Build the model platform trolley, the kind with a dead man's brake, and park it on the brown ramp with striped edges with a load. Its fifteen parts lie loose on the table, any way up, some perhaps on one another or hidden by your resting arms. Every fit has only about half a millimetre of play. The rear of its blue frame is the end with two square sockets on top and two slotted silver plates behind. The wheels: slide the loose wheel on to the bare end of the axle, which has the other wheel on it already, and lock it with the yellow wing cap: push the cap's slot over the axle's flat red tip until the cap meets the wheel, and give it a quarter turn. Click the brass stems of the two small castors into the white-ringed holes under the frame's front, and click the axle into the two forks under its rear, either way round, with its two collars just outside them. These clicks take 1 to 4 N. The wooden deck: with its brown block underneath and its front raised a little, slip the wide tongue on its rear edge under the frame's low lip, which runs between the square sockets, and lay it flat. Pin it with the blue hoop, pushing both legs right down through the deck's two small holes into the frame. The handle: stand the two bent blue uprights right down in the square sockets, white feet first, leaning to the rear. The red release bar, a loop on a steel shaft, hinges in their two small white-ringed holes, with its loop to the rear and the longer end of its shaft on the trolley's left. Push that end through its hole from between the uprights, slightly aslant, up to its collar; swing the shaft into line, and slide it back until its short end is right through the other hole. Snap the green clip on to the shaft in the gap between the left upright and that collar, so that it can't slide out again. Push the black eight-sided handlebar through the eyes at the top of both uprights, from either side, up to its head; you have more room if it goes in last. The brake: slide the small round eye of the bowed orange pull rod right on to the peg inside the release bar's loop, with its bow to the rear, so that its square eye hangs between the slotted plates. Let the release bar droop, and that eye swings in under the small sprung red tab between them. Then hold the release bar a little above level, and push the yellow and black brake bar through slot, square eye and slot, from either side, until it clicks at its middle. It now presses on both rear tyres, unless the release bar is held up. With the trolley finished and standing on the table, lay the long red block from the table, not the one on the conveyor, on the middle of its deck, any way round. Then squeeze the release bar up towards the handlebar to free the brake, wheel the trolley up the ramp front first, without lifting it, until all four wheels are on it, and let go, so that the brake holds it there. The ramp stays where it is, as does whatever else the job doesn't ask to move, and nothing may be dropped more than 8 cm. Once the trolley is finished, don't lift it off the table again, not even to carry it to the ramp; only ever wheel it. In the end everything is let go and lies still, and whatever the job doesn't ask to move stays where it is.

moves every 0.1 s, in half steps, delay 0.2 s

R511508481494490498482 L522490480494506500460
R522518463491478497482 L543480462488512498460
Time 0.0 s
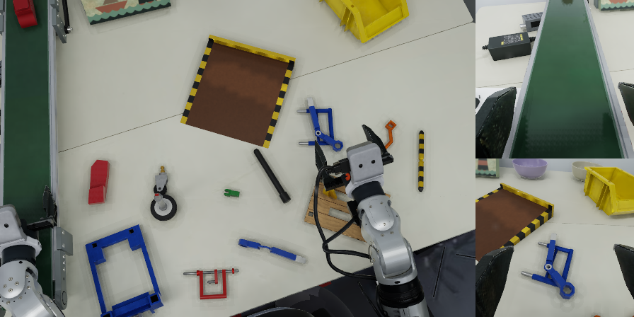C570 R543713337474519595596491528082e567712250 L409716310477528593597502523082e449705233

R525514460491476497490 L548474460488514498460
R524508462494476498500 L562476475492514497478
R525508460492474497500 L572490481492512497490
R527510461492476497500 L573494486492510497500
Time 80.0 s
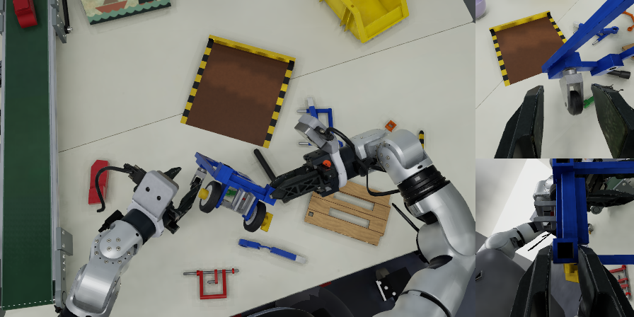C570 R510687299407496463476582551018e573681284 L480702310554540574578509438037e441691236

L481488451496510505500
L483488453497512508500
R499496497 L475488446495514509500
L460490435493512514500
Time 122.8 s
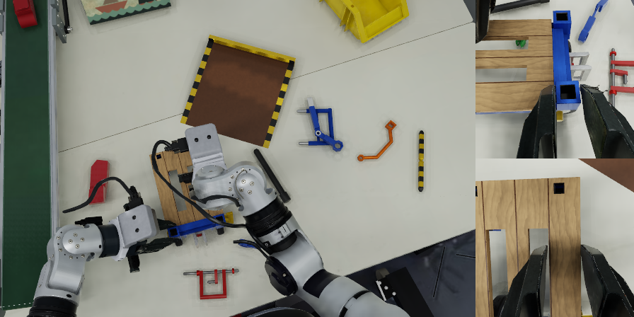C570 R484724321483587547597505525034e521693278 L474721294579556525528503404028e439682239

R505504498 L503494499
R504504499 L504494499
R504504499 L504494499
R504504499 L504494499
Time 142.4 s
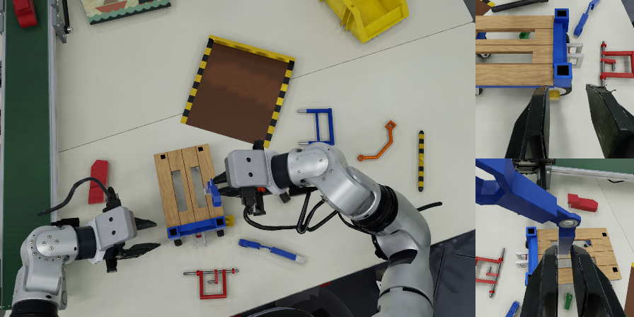C570 R490698304416553493486491599010e560689287 L467715291580556523526503404029e437677238

R512524479491494490491
R508510488494498498491
R507504492496500499491
R506502494496500501491
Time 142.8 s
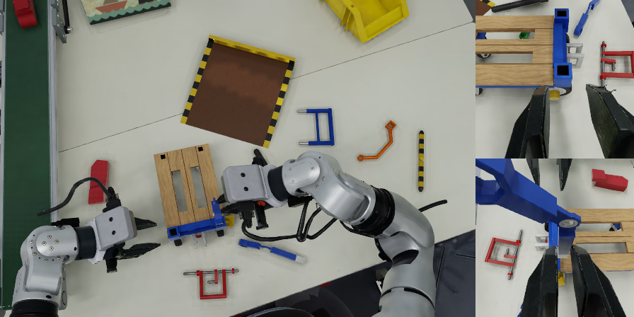C570 R492705299422561486480497598010e561689287 L467715291580556523526503404029e437677238

R505498498
R503494503
R500496506502502507491
R499498508502502507491
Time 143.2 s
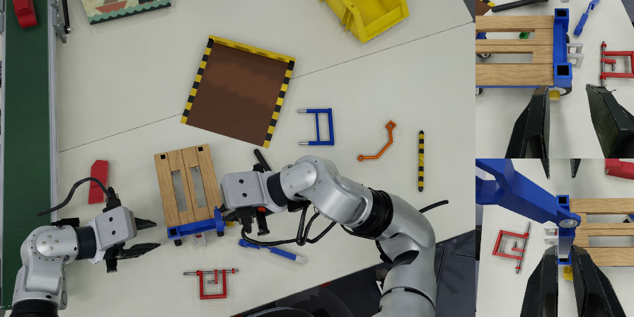C570 R493708297425563483479501598010e561689287 L467715291580556523526503404029e437677238

R499498510502504507491
R500498511503504510491
R499492510503504510491
R498486512503504510491
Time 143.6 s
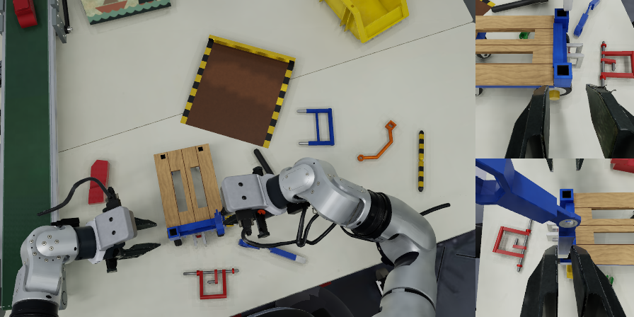C570 R493711296425564482478502598010e562690286 L467715291580556523526503404029e437677238

R498480512503504510491
R499480510503504510491
R499480510503504510491
R499480510503504510491
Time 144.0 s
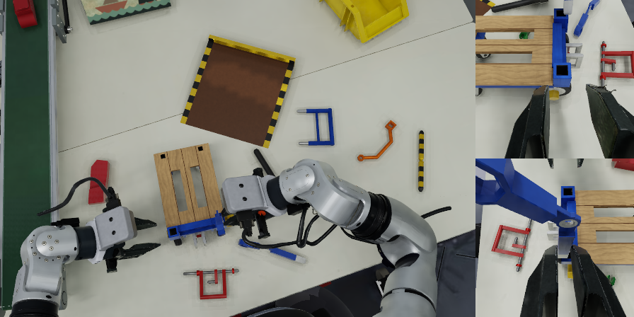C570 R493712296425564482478502598010e562691286 L467715291580556523526503404029e437677238

R497484508502504507491
R498490506
R499496502
hold
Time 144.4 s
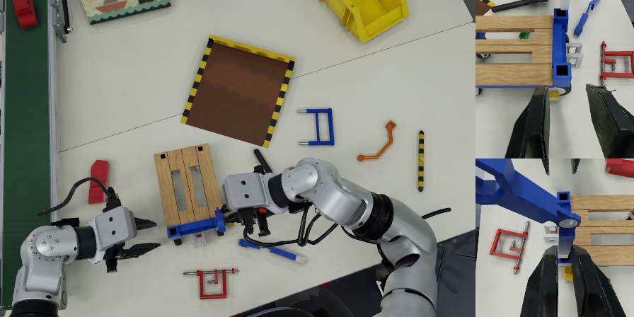C570 R493710297423561484479500598010e562691285 L467715291580556523526503404029e437677238

hold
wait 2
R502500501499500502491
R503500503499502504491
R501504503
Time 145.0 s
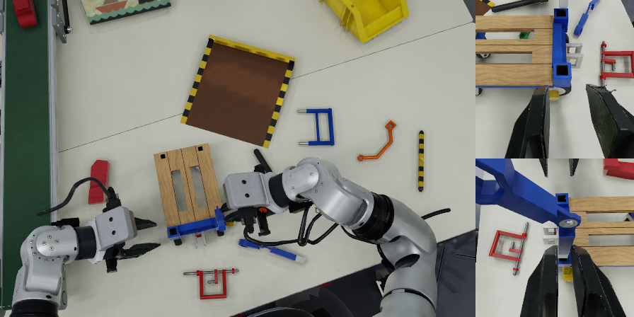C570 R493710298422561484480500598010e562692285 L467715291580556523526503404029e437677238

R501508503
R499510502
R500512500
R498514499
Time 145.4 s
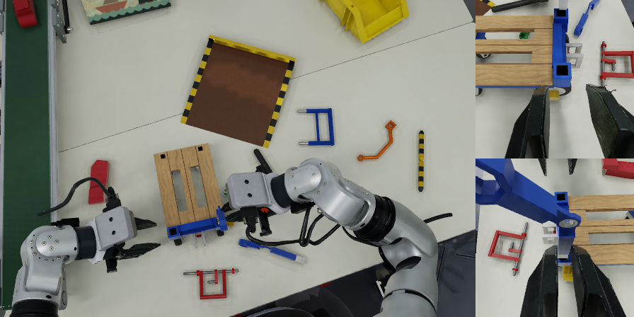C570 R493711298421560485481500598010e563693284 L467715291580556523526503404029e437677238

R498514499
R498514499
R501516498
R501516498
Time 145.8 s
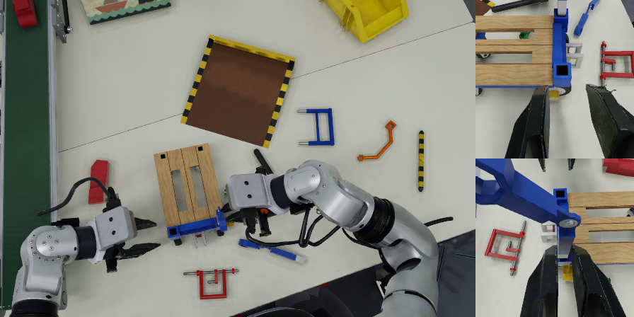C570 R493712298421560485481500598010e563693284 L467715291580556523526503404029e437677238

R501516498
R500516500
R500516500
R500516500
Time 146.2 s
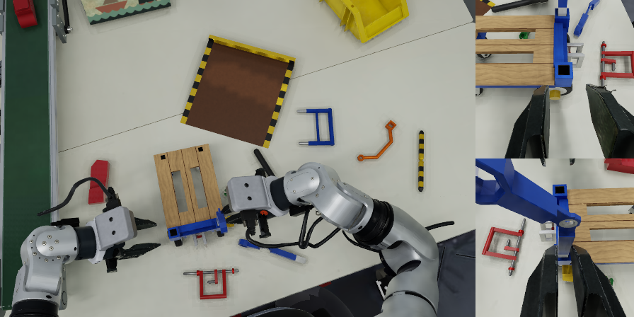C570 R493715298421560485481500598010e563694283 L467715291580556523526503404029e437677238

R500516500
R501512498
R501508498
R501504498
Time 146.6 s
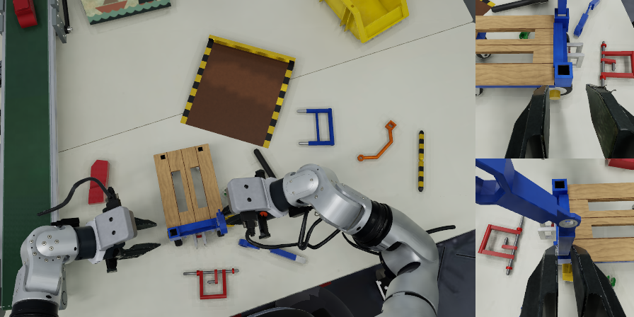C570 R493717298421559485481500598010e564695282 L467715291580556523526503404029e437677238

hold
R501504498
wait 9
R502502501501500498517
R502500501501500498517
R502498501500500500512
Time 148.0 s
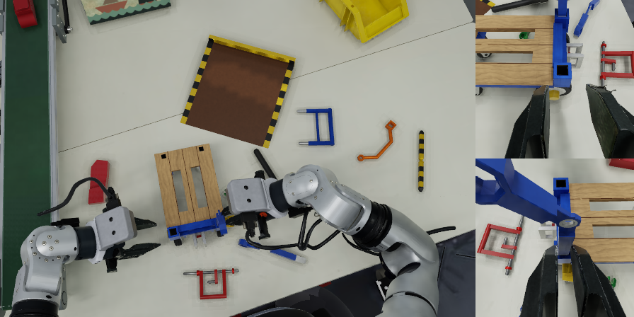C570 R493717298421560484481500598013e564695282 L467715291580556523526503404029e437677238

R499492504
R499492504
R499494502
R497494501
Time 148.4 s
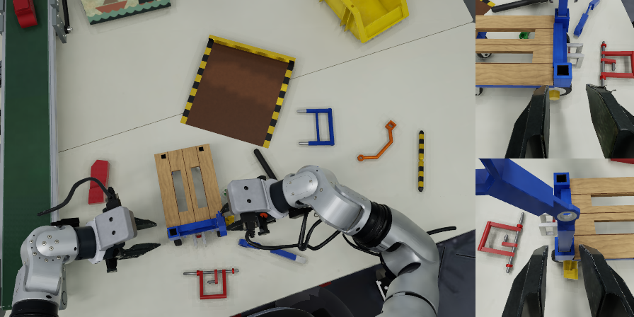C570 R493718298422560485481501598025e564695282 L467715291580556523526503404029e437677238

R498496499
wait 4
R514488503 L507486498496496486500
R530480506499502497500 L516472497494492470500
R538472507 L522460497491490459500
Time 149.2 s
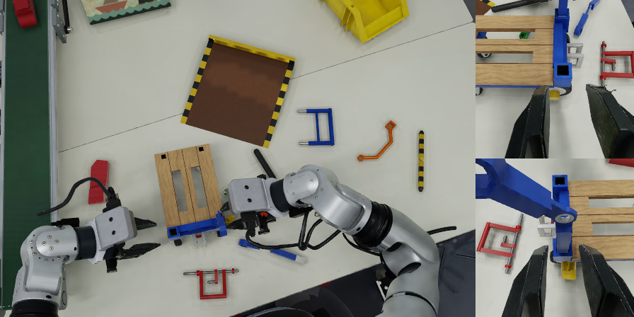C570 R494717298421560485481500598025e564695282 L467715291580555524527503404029e437677237

R538474505 L522456497492488457500
R534464493496512492500 L522456497492488457500
R528454482496522486500 L524456498492490457500
R524468475497530480500 L526454499493490455500
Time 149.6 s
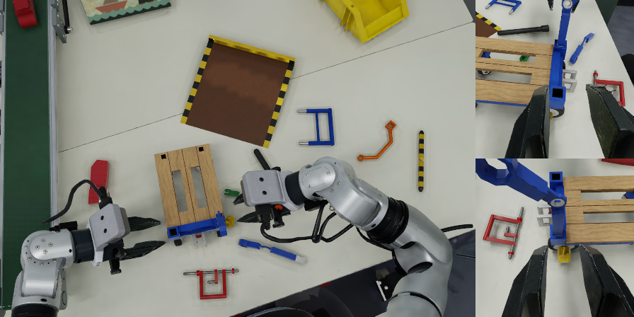C570 R500711300422562487484500599025e567692283 L471709291589536528533490406029e437678236

R526492473495534477500 L524454498493490455500
R528522474495536477500 L522454497492488457500
R531536477496536475500 L522454499492488457500
R532558465492530476500 L522454497492490457500
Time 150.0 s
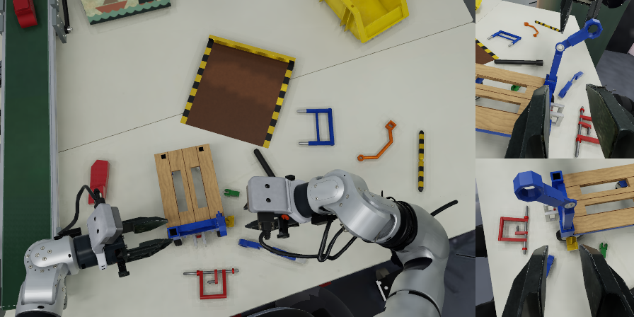C570 R504707297428570503504499600025e567689284 L475702291594513533535477409029e437679233

R523570459490528480500 L522456497494490457500
R515554469490518486500 L515468499496494471500
R510548478493512489500e522492491 L513474500497494478500
R507548486494510492500e519494490 L511478500499496480500
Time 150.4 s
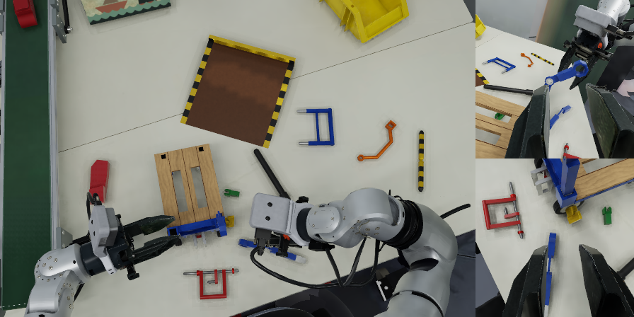C570 R508717292439578514521499598025e569688283 L478695290592494538534465413029e436680231

R508552488496512492500 L510480497497496480500
R506546489496510494500 L507480498498496482500
R507538492498510493500 L507484498498496487500
R506528494498506495500e508498496 L505488498500498489500e501516490
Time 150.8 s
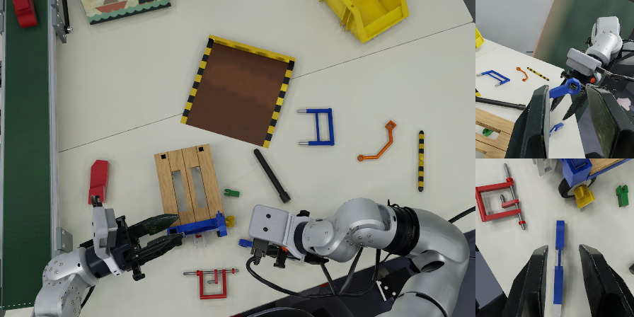C570 R510724290443581516526499597025e572688282 L480692290590485541532460414029e437681230

R506520496e509490499 L507488498498498489500e502520488
R503512497 L507484498498498487500
R499506496 L511478500499498485500
R503506499 L511480498498496482500
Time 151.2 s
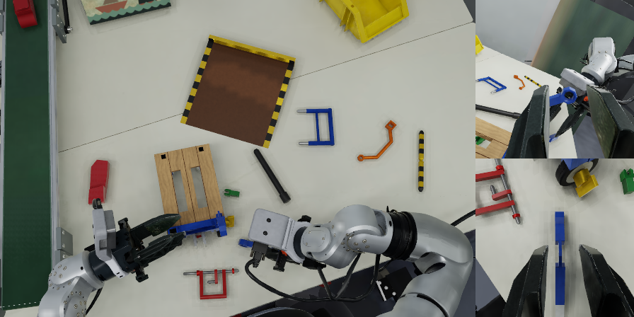C570 R510727290445582517529499596025e573688281 L481690290588479543531457416029e437683228

R503506499 L511480498498496482500
R503506499 L508486496498498487500
R503504499 L503490499500500494500
R503504499 Le502512494
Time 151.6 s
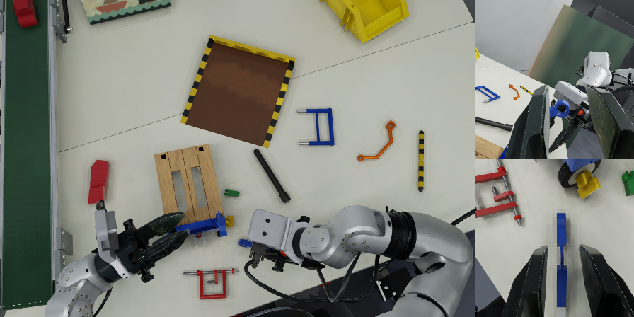C570 R510727290445582517528499596025e573688281 L482687290585472545529453417029e437685227

Le502512494
hold
hold
hold
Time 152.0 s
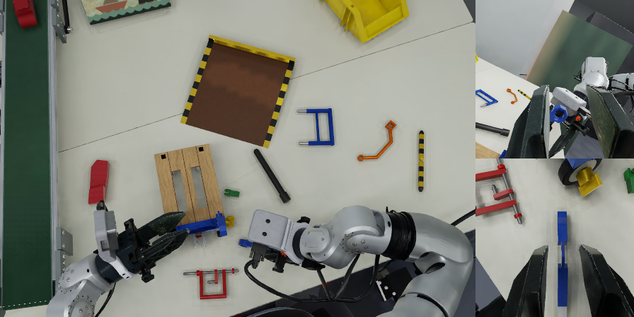C570 R510727290446582517529499596025e573688281 L482686290584471545528453417029e437686227

hold
hold
hold
R490524503501502498500
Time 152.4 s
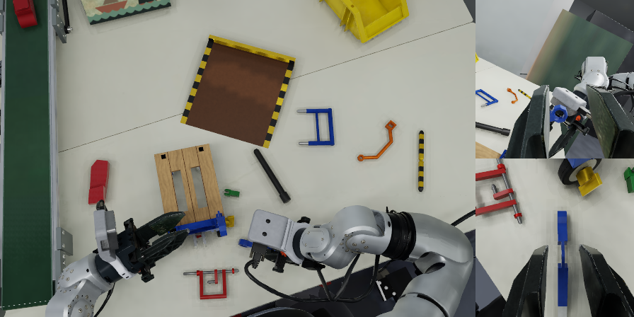C570 R510727290446582517529499596025e572689281 L482687290584471545528453417029e437686227

R480550508
R477554511
R483546513501502496500
R486534510
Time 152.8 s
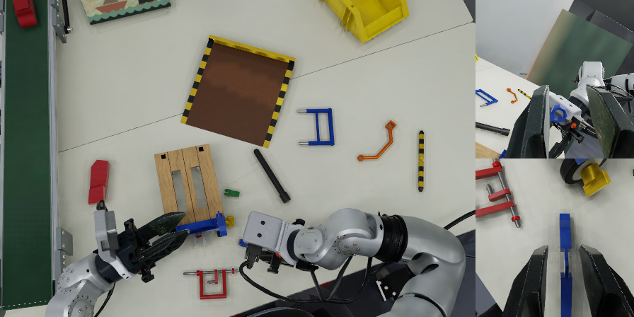C570 R508732290446583517530500596025e571692280 L482687290584471545528452417029e437686227

R487530506
R492516506
R496506501
R496500499501498503475
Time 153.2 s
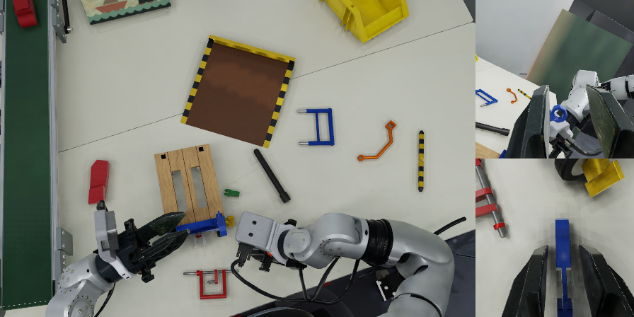C570 R506739292448584517531499595025e568695280 L482687290584471545528452417029e437686227

R496498499501498503475
R497498497500498500489
R499498497500498500491
R497498497500498500491
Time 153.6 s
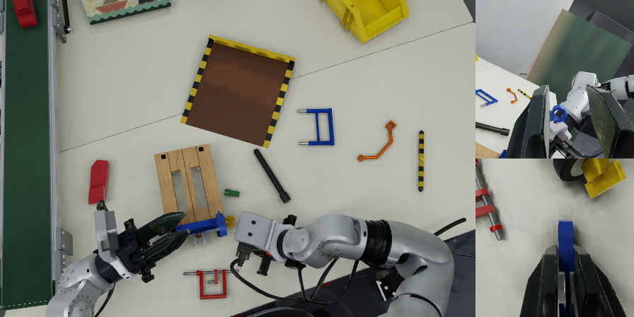C570 R506739292447583517531499595010e568695280 L482687290584471545528452417029e437686227

R499498497500498500491
R498482499
R498464499
R497450501
